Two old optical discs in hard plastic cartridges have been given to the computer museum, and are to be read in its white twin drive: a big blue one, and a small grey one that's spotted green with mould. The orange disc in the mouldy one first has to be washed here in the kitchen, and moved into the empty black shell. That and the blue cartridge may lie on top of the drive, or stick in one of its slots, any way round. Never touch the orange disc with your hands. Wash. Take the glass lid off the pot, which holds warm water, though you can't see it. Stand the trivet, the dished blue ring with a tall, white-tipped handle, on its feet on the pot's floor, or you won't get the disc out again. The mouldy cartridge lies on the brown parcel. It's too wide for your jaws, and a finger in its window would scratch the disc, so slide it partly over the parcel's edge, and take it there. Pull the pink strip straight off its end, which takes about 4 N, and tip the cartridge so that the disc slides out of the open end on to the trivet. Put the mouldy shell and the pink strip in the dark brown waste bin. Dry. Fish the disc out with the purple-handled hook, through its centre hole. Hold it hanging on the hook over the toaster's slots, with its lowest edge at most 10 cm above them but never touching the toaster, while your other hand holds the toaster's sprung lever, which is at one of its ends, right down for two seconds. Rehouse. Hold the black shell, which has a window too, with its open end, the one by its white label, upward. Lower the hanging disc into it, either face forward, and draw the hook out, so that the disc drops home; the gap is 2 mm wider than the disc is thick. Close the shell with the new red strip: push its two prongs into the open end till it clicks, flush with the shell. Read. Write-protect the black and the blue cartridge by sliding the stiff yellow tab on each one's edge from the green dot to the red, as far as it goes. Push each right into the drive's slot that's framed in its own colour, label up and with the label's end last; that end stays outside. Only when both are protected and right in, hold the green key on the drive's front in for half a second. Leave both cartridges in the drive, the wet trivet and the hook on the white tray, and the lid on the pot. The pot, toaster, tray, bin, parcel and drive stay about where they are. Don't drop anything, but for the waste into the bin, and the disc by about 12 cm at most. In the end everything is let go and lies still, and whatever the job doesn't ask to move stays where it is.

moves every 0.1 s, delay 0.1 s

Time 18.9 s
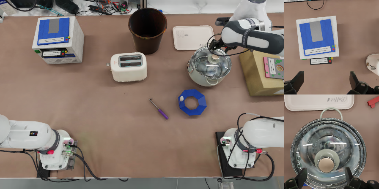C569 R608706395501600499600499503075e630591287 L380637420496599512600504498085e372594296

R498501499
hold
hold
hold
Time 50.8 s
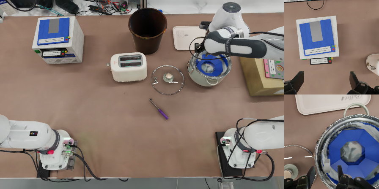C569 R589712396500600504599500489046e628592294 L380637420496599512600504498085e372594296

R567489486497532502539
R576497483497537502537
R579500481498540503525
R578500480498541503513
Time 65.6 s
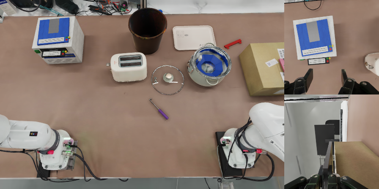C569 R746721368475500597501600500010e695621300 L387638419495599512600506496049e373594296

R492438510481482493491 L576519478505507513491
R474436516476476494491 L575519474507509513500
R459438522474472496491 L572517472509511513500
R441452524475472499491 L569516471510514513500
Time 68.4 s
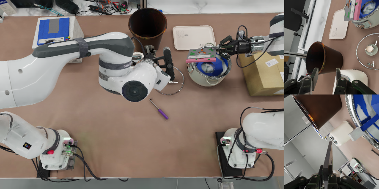C569 R590693392402520501516580442010e642596306 L513664363523562575525570433035e388593282

R416497515494492504491 L502502502
R416492517494493503491 L501502501
R415489517494494502491 L500503501
R420485516494495500491 L499502501
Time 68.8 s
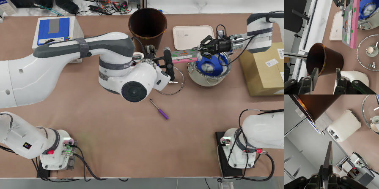C569 R565692391402519493519577439010e636597309 L514664364525561575525571434035e388593282

R425482513494496499491
R437480513495497499491
R447479512495499499491
R461481513496500500491
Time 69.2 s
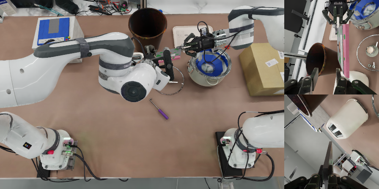C569 R544689391403522487525573437010e631597309 L514664364525561575525571434035e388593282

R470483513496500500491
R481486513
R488488513
R491490512
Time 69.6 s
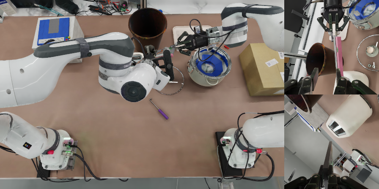C569 R537687391404524486527571435010e629597309 L514664364525561575525571434035e388593282

R492491512
R493493510
R494496508
R495500505
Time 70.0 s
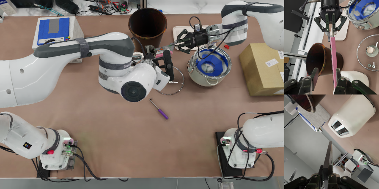C569 R536684393404524487527570434010e629597309 L514664364525561575525571434035e388593282

R497503503
R499504502
R501502501
hold
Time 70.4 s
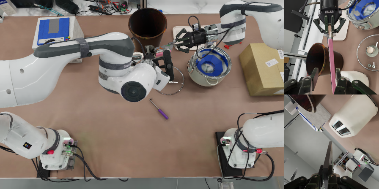C569 R535685394404523486526570433010e629598311 L514664364525561575525571434035e388593282

R501498499
R501497498
R500497497
R501498497
R501498497
R501498498
R502498498
R502499498
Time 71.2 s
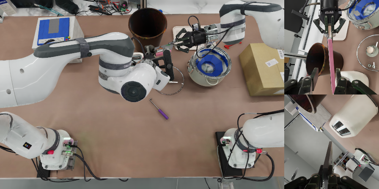C569 R535685394403522486526570433010e629598312 L514664364525561575525571434035e388593282

R502499498
R501499498
R501499498
R501500498
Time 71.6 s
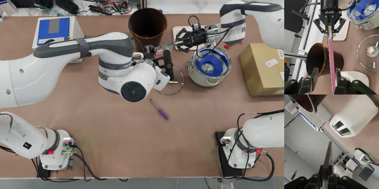C569 R535684394403522486526570434010e629598311 L514664364525561575525571434035e388593282

R501500498
R501501498
R501502498
R501502498
R501502498 L501507501501498498500
L502512502502496496500
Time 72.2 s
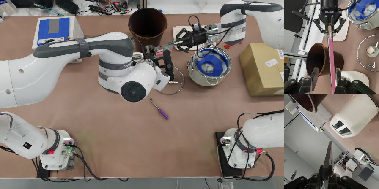C569 R535684394403522486526570434010e629598311 L514664364525561575525571434035e388593282

L503517505501496497500
L506520508500497498500
L508521511
L510520514
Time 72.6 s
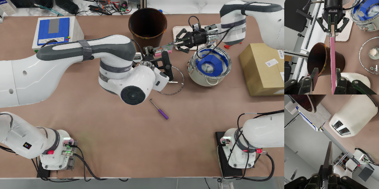C569 R535684394404522486526570434010e629598311 L513666365525558578530572437035e388593283

L510518515
L510514515
L511509512
L511505509
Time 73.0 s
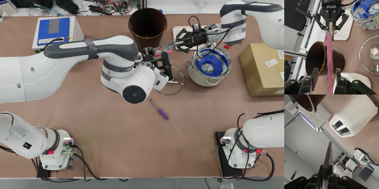C569 R535684394404522486526570434010e629598311 L513670368524558578530572437035e390594286

L511503507
L510502506
L510503505
L508504505
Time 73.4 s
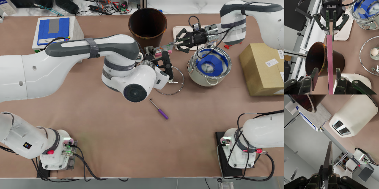C569 R535684394404522486526570434010e629598311 L514671369524558578530572437035e391594287

L506504503499499500465
L504503502499499500465
L502500499500499500466
L500498498501500500480
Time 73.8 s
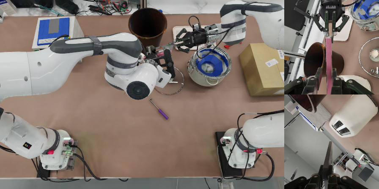C569 R535684394404522486526570434010e629598311 L516672371524559577531571436015e392595290

L499498497501500500492
L498498498501500500492
L498498498500500500492
L498498498
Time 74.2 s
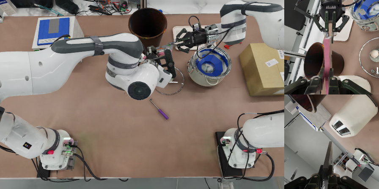C569 R535684394404522486526570434010e629598311 L516672370524559577531571437009e393595290

L498498498
L498498498
L498498498
L498498498
L498498498
L498498498
L498498498
L498499498
L498499498
L498499499
L498499499
L498500499
L498502499
L498503501
L499504501
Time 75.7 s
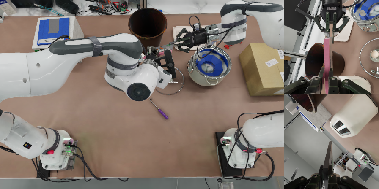C569 R535684394403522486526570434010e629598311 L516671370524558578531571437009e392595289

L499504502
L499504502
L499504502
L500503502
L500502501
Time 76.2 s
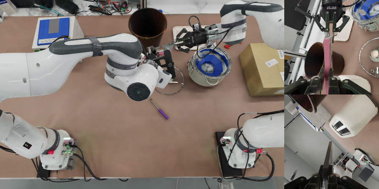C569 R535684394404522486526570434010e629598311 L516671370524559577531571437009e392595289

L501502501
L501502501
L501502501
L501502501
L501502501
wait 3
L500499497
L499497494
L498494491
L497491488
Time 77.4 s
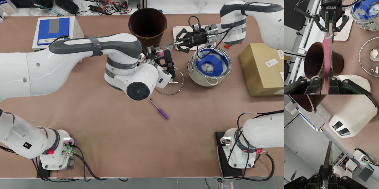C569 R535685394404523486526570434010e629598311 L516671370524559577531571436009e392595289

L496488485
L495485483
R500499501 L494483479
R500499501 L493481477
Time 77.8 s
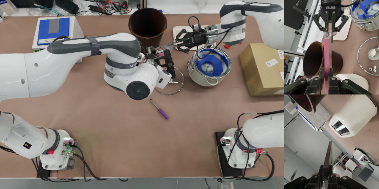C569 R535685393404523486526570434010e629598311 L515671368524561576531570435009e391595288

R500499501 L493481478
R500499501 L492481480503500500492
R500499501 L492485486503500500492
R500499501 L493489490
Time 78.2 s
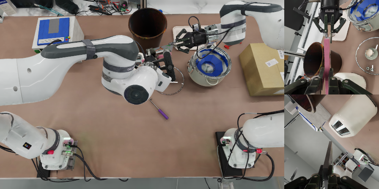C569 R535685393404523486526570434010e629598311 L515667364524560576530570435009e390594284

L494492492
L496493493
L497493494
L497492494
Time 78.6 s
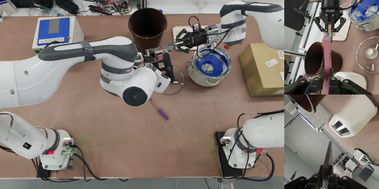C569 R535685393404522486526570434010e629598311 L514667363524560576530570435009e389593283

L497493494
L497494495
L497497497
L498499499
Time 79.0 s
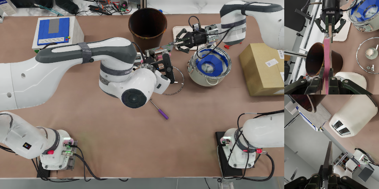C569 R535684393404522486526570434010e629598311 L514665361525559577530571436009e388593281

hold
L500502502
L501502501
L501501501
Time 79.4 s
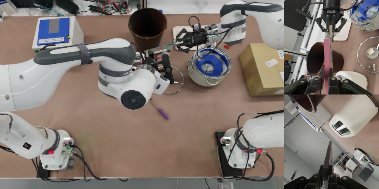C569 R535684393404522486526570434010e629598311 L513665361524558577530571437009e387593280

L502501501
L502501501
L502501501
L502501501
L502501501
L502501501
L502501501
L502501501
L502501501
L502501501
L502500501
L502500501
L502499501
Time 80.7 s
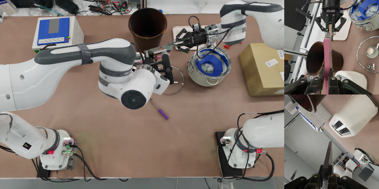C569 R535684393404522486526570434010e629598311 L513665361524559577530571436009e388593281

L502498501
L502498501
L502498501
hold
hold
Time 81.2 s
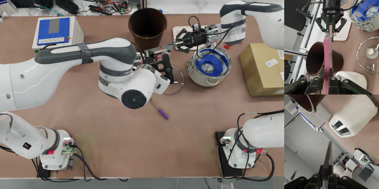C569 R535685393404522486526570434010e629598311 L513665361524559577531571436009e388593281

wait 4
L493492500498498500492
L487484501496496499492
L474469507490492496492
L461455513487490494492
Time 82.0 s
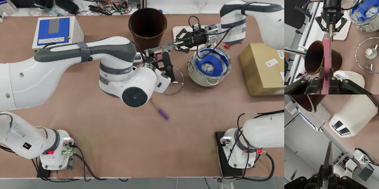C569 R535685393404522486526570434010e629598311 L513664361523562575534567434009e387593281

L458461535482490490492
L461473553480491486492
L474498567480493485492
L487519575481495485492
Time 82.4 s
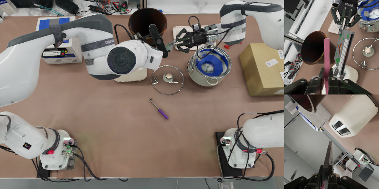C569 R535685393404522486526570434010e629598311 L502655371521574564549549427009e383592278

L500534576483496486492
L511541575485497486492
L517541575487497487492
L519538576489496487492
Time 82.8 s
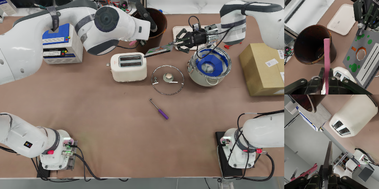C569 R535684394404522486526570434010e629598311 L498664394528581552560528425009e386594290

L518534578491495488492
L517531579493494488492
L515528580495493488492
L514527580496492488492
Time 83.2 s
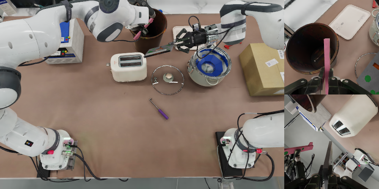C569 R535684394404522486526570434010e629598311 L501677416532583546568513428009e393601309

L513523576498492489492
L512519572499492490492
L512514561500492491492
L512509552500492491492
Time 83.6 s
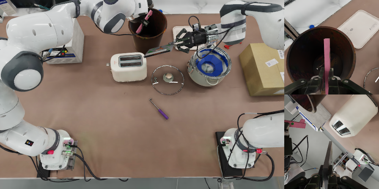C569 R535684394404522486526570434010e629598311 L502687437535582546575505434009e399612324

L511503540501494493492
L510499530501495494492
L508495519501497495492
L507492511501498496492
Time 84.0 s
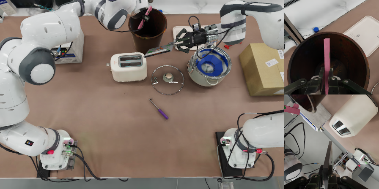C569 R535684394404522486526570434010e629598311 L503691448536581547578501438009e402620331

L506491505501498497492
L505491503501499498492
L504492502
L503493502
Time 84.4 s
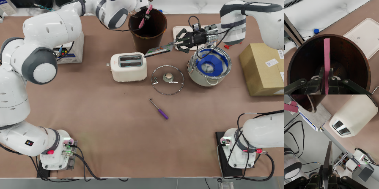C569 R535684394404522486526570434010e629598311 L504691449537580548579501439009e402622332

L502494502501499498540
L501496501501499499540
L501498501501500499540
L500499500500500499531
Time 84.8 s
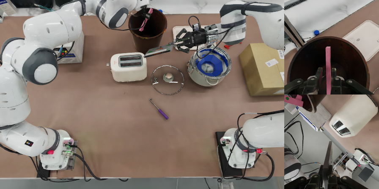C569 R535684394404522486526570434010e629598311 L504689450537579548579500439025e403622332

L500500500500500500519
L499500500500500500507
hold
hold
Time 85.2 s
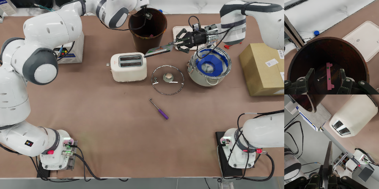C569 R535684394404522486526570434010e629598311 L505689450537579549580500439050e403622332

hold
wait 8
R509503505502500502491 L493499492498499502460
R518506510503500503491 L487497485497498505460
R538512520505499505491 L473493469493496509460
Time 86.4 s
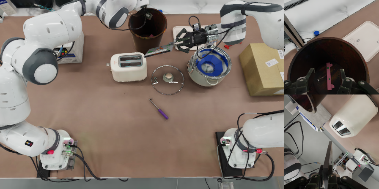C569 R536685394403522486525571434010e630598312 L505689450537579549580500439043e403621331

R553516528507498508491 L460489454489494514465
R568518536510496509491 L447484441487493516480
R577520539512494509491 L438481433486492517491
R580518540514493508491 L433481429486492515500
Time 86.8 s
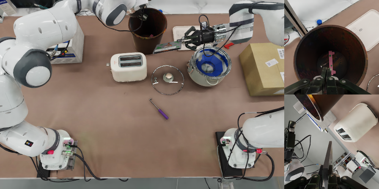C569 R550688402402516488520577439010e634601318 L497687441526587542582503442001e400615326

R579516539515492508491 L431483428485492514500
R577516537515491508491 L431486428486493512500
R577516535516491508491 L430487429486494510500
R577520532516492508491 L431488430486495509500
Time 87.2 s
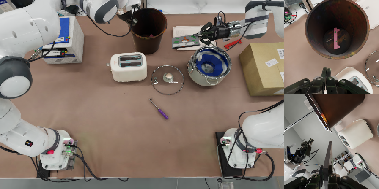C569 R574692415401509487515586452010e643611331 L480680423512594530585506447000e393604313

R579523530516493509491 L431488430486496508500
R580529526515494510491 L433488431486497507500
R580533523515495511491 L434487431486499506500
R579539519516497511491 L439488436487500504500
